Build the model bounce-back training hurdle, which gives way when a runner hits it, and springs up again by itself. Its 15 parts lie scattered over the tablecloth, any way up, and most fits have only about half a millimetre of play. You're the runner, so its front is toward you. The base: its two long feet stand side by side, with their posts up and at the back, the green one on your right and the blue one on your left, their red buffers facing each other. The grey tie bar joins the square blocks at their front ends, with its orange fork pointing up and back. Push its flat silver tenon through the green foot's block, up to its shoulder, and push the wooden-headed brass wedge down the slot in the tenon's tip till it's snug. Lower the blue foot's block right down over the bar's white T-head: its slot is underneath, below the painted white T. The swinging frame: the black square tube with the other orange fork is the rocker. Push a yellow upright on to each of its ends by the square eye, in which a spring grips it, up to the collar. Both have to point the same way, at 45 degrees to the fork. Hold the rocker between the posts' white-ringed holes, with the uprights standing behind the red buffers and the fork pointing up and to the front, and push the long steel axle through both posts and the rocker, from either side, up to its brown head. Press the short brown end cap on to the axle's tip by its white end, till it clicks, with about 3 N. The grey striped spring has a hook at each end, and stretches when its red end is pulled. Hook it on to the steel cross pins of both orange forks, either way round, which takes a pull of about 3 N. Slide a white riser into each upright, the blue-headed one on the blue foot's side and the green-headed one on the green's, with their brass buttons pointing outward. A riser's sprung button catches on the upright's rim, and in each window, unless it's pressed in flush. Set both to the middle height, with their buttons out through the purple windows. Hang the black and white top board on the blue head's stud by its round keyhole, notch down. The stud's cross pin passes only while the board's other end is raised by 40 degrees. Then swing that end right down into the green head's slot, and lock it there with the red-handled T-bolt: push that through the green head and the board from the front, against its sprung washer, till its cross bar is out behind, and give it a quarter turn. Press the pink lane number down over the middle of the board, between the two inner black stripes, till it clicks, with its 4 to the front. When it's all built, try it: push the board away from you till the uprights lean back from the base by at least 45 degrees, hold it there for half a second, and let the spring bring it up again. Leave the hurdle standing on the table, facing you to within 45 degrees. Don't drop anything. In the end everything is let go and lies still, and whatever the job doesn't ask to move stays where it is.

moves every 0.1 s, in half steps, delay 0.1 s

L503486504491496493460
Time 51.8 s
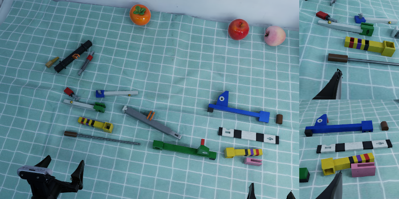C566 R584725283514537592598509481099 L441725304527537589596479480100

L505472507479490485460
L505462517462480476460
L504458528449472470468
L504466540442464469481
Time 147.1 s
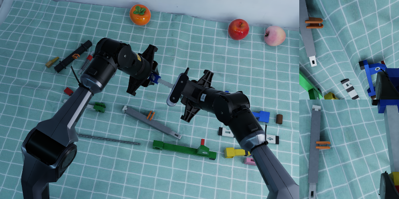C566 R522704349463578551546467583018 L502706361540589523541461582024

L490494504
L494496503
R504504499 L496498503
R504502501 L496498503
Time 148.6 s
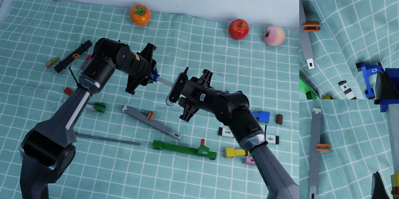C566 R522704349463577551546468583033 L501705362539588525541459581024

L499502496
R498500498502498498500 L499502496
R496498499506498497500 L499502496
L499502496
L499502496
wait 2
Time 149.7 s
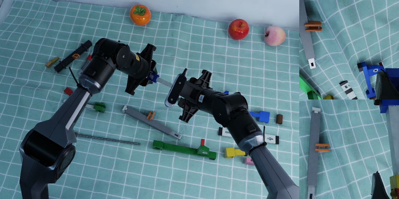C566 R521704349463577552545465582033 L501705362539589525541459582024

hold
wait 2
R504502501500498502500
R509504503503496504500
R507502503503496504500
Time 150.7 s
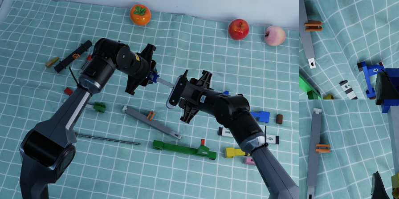C566 R521704349461576552543465583033 L501705362539589525541459582024

R505498503
R504498501
hold
hold
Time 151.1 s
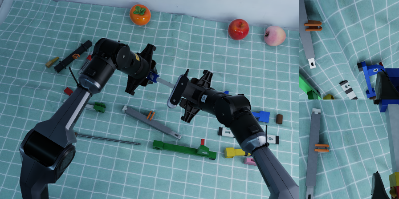C566 R522704349461576553544465583033 L501705362539589525541459582024

hold
R500502500500500498467
R500502500500500498467
R500500500500500500482
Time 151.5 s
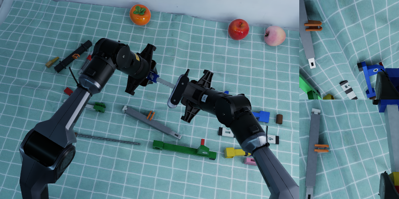C566 R522704349461575553544465583018 L501705362539589525541459582024

R500502500500500498483
R500502500500500498483
R500500500500500500483
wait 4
L506498497
L511498494502498498490
L509498494
L513498494
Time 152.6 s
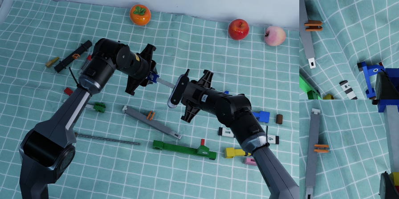C566 R522704349461575553544465583018 L501705362539589525540459582024

L517496491501500496490
L520496489
L524496488
L530496485
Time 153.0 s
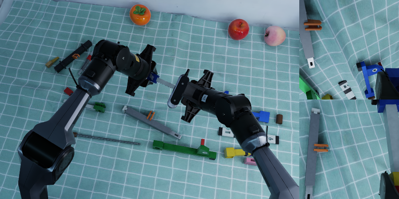C566 R522704349461575553544465583018 L501705361540588526539458582024

L532496483
L535494480
L537494480
L535494480
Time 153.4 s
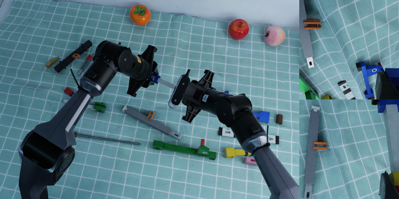C566 R523704349461576553543464583018 L502706361539588526539458582024

R496498501 L533494480
R494498501 L533494480
R494498503 L533494480
R494498503 L533494480
R494498501 L533494480
R494498501 L533494480
R494498503 L533494480
R494498503 L528494483
R494498503 L522494486
R494498503 L520494489
R494498503 L517496491
R494498503 L511496494498502498490
R494498501 L507496495
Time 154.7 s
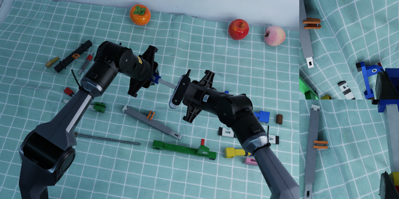C566 R523704349462576552543465583018 L502706361538588527539458582024

R496498503 L509494494
L512492496
L511492492
L511494490
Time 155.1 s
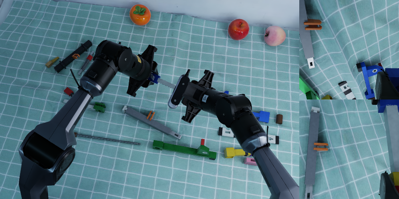C566 R522704349461576553544465583018 L502705361538589526540459582024

L513500490
L513504492
L515502493
L516500497
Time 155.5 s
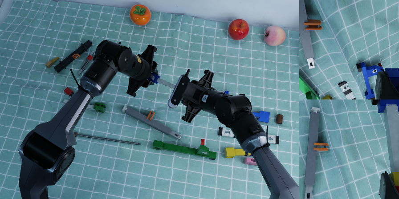C566 R522704349461576553544465583018 L502705361538589526540459582024

L515496495
L515494495
L515494493
L513496492
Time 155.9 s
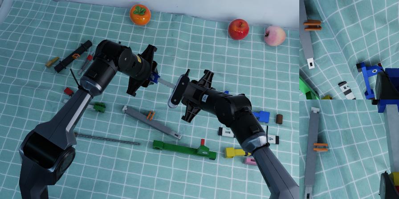C566 R522704350461575553544465583018 L502705361538589526540459582024

L513498492
L515498492
L515498492
L515498492
L515498492
L513498492
L513498494
L513498494
L511498494
L511498494
L517500493499502496490
L525504492499504494490
L523502492497504494490
L521500491497504494490
R496500499 L517496491
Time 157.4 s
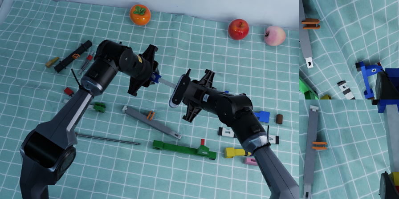C566 R523704350462576553543464583018 L503705361539588526539458582023

R494498499 L514496488
R494498499 L514498486
R494498499 L514502488
R494498499 L515504490
R494498499 L515502492
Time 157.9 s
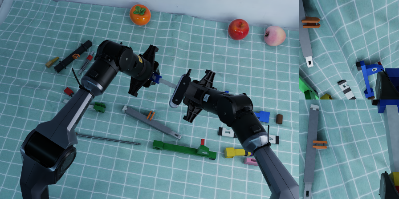C566 R523704350462576552543465583018 L503706361539588526539459582023

R492496499 L515500495
R492496499 L515498495
R492496499 L513494494
R492496499 L513494492
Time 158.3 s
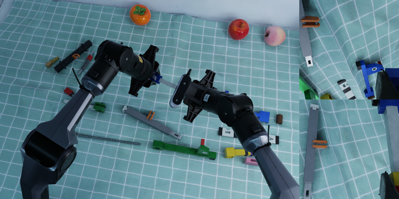C566 R524704350462576552543465583018 L503706361540588525539459582023

R492498499 L511496492
R492498499 L509496492
R492496499 L509496492
R492496499 L509496492
R492498499 L509496492
R492496499 L509496492
R492496499 L509496492
R492496499 L509496492
R492498499 L509496492
R492498499 L503496495500502500490
R492496499 L497496496500500500490
R492496499 L496496499
R492496499 L490496500500498502490
R492498499 L484496503
R492498499 L480496503501498504490
R494498499 L480496503
L485496505
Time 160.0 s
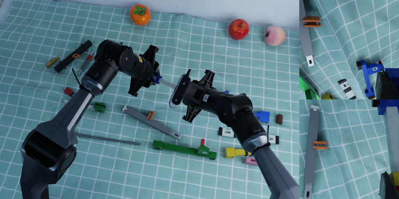C566 R523704350462576553544465583018 L503706361539588525540459582023

L487498504
L487498504
L488498504
L488498504
L488498504
L490500504
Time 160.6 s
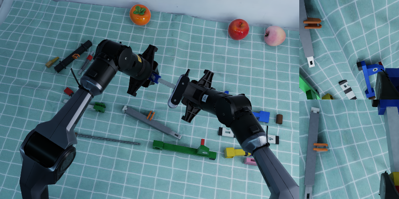C566 R522704350461575553544464583018 L502705361539589525540459582023

L492500503
R504502499 L494500503
R504500499 L494500503
R504500499 L494500503
L494500503
L494500503
L496500503
L496500503
L496500503
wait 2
R502502500500500498517
R500502500500500498517
R500502500500498498513
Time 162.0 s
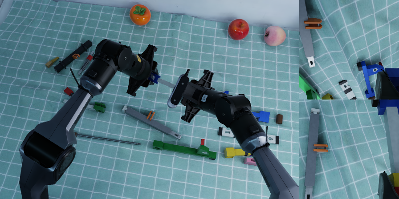C566 R522704350461575553544465582026 L502705361539589525539460583024

hold
hold
hold
R500498498504496497500
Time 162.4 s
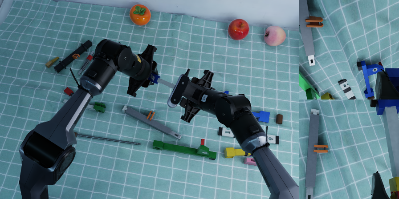C566 R522704350461575553545465582033 L502705361539589525538460583024

R498498498506496497500
R498498498506498497500
hold
hold
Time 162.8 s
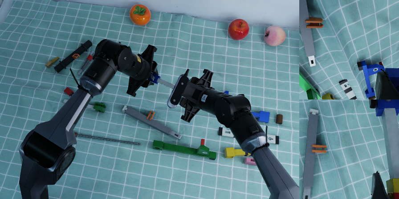C566 R522704350461575554543463582033 L502705361539589525539460583024

hold
R504500497
hold
hold
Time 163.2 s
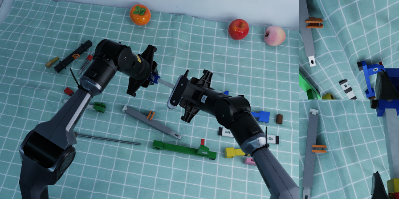C566 R522703350461574554543462582033 L502705361539589525539460583024

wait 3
R504500499496498501500
R508498499494498501500
R506498497
R506498499
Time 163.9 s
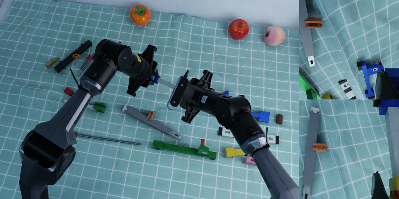C566 R522704349461575554542462583033 L502705361539589525539459582024

R504498499
hold
hold
hold
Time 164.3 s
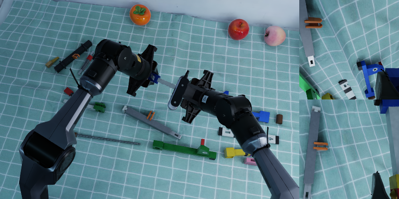C566 R522704349461575553541463583033 L502705361539589525539459582024

hold
R500500502498500500467
R500502502498500500467
R500502502500500500482
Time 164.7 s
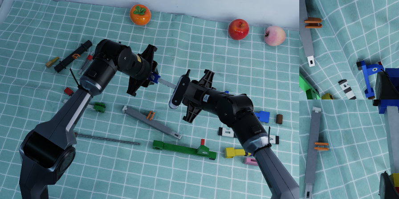C566 R522703349461575552542464583018 L502705361539589525539459582024

R500504500500500500483
R500504500500500500483
R500504500500500500483
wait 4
L503500495500498500490
L509500492502498498490
L509500494
L511498492501498496490
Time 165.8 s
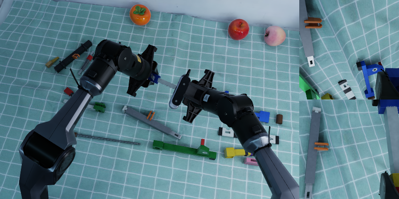C566 R523703349460576552542464583018 L502705361539589526539459583024

L515494490501498494490
L518494489
L522494488
L526492486
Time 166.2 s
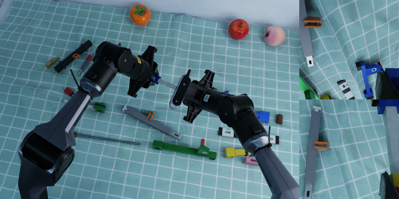C566 R523704349461576552542464583018 L502706361539588526538458583024

R496498501 L528492483
L531492481
R496496501 L535490478
R496496501 L533490478
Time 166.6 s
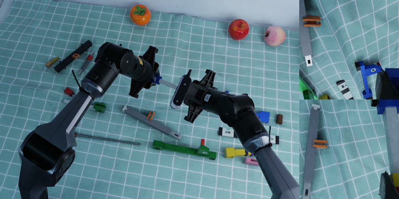C566 R524704349461576552541464583018 L503706360539588527537458583024

R496496499 L531490481
R496496499 L531492481
R494496499 L531492479
R494496499 L531492479
R496496499 L531492481
R496496499 L531492479
R496496499 L531492479
R496496501 L529492481
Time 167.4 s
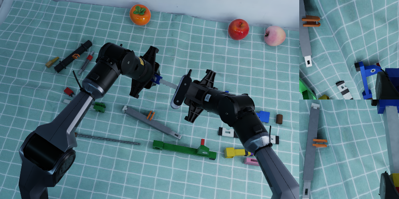C566 R524704349461576552542464583018 L503705360538588528537458583024

R494496501 L529492481
R494496501 L529492481
R494496501 L524492484
R494496501 L518492485499502496490
R494496501 L516492487
R494496501 L512492488
R494496501 L507492491
R496496501 L503494493498502498490
R496496501 L505492493
R496498501 L505492493
L507494491
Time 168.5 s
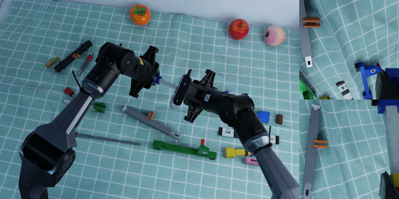C566 R523703349461576552542464583018 L503705360537588528538458582024

L508496487
L508500489
L511504490
L511504492
L512502496
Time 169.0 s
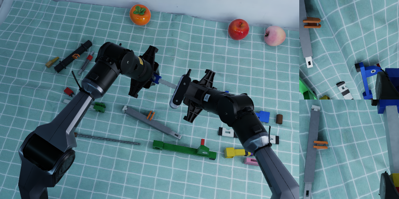C566 R523704349461576552542464583018 L503705360537588528538458583024

L511498494
L511494494
L511496494
L511498490
L511498490
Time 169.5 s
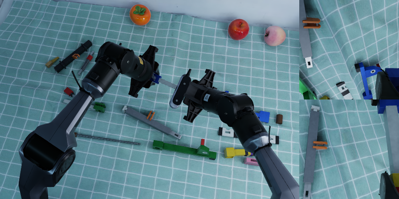C566 R523703349461576553542464583018 L503705361537588528538458582024

L511498490
L511498490
L511498490
L511498490
L511498490
L509498492
L509498492
L507498493
L507498493
L507498495
L505498495
L513502492497502496490
L519506491
L519506491
L517504493
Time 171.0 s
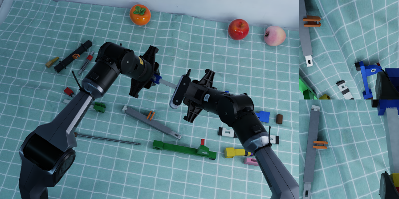C566 R523703349461576552541464583018 L503705360538588528537458583024

L515500493
L505502495
L501502496
L502506498
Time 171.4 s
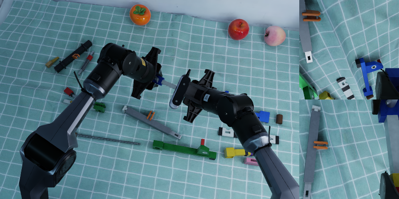C566 R523703349461576552541464584018 L505705359539588527537458583024

L504510499
L504506501
L505504505
L503500506
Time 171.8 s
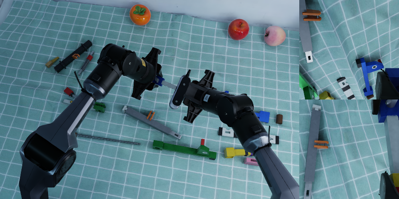C566 R523704349461576552541464584018 L505706359539588526537458583024

L503496506
L502498502
L500500500
hold
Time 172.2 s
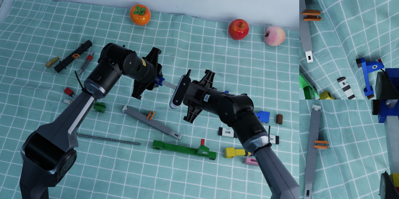C566 R523704349461576552542464584018 L505705359539588526538459583024

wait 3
L506500497502500498490
L509500494501498496490
L511500492503498495490
L512500488
L513500490
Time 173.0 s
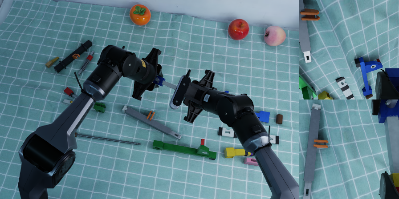C566 R523704349461576552541464584018 L505706359540587528537457582024

L511498490
R498496502 L509498492
R498496502 L509498492
R498496502 L509498492
R498496502 L509498492
R498496502 L509498492
R498496502 L509498492
R498496502 L511496494
R498496502 L512496496500502500490
R498496502 L512492496
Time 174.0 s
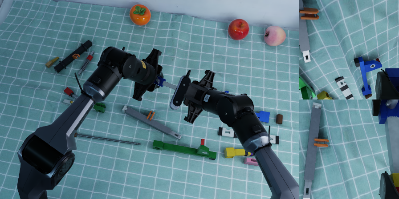C566 R523704349461576552541464584018 L506706359540587528536456582024

R498496502 L510490496
L504494497
L503496493
L505500495
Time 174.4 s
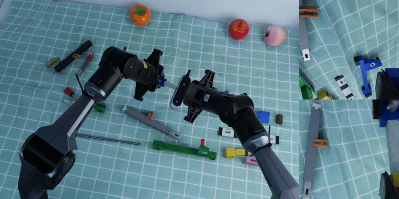C566 R523704349461576552541464584018 L507705358541587528537456582024

L505504495
L506502499
L508500501
L506498501
L506494501
L506496499
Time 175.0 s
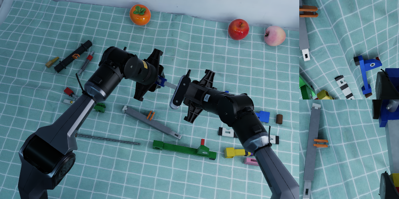C566 R523704349461576552541464584018 L507705358541587528537456582024

L504498497
L504498497
L504498497
L504498497
L504498497
L504498497
L504498497
L504498497
L504498497
L500496502502502502490
L495496505503502506490
L491494508505502507490
L487494510505502507490
L487498510503502508490
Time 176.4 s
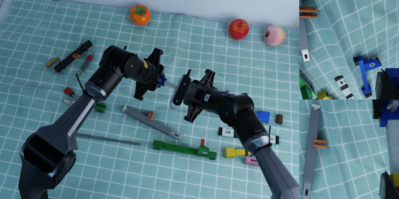C566 R523703349461576552542464583018 L507705359540587529537456582024

L489498508503502506490
L489500508503500506490
L491500508
L491500508
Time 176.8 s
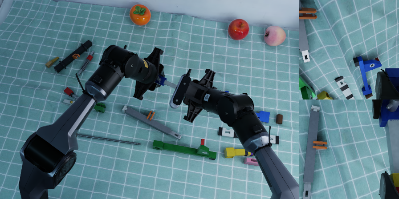C566 R523703349461576553542464583018 L506704359540587529538456581024

L491500508
L491500508
L493502505
R502504498 L493504505
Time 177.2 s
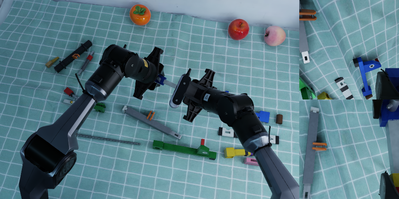C566 R523703350461575553542464583018 L506704359539587529538456581024

R502504498 L495504505
R502504498 L495504505
R502504498 L494504503
R502502498 L494502503
R502502498 L494502503
R502502498 L496502503
R502502498 L496502503
L496502503
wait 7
L498502502500500500515
L498502502500500500515
L498502500500500500512
hold
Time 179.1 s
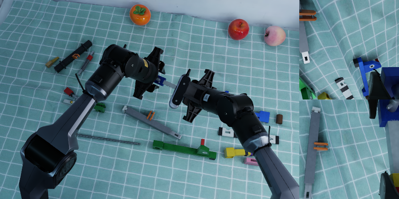C566 R523703349460576552542464583018 L506704359539587529538456581037

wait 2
L491486497
L485472494502500498500
L480456487
L473442484
L478452489
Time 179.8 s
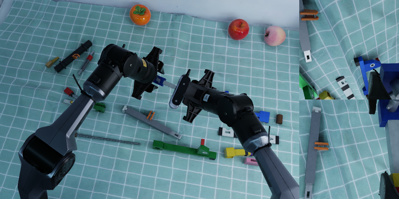C566 R523703349460576552542464584018 L505702358539587529539456581037

L485468494
L493482497
L493486497
L495486497
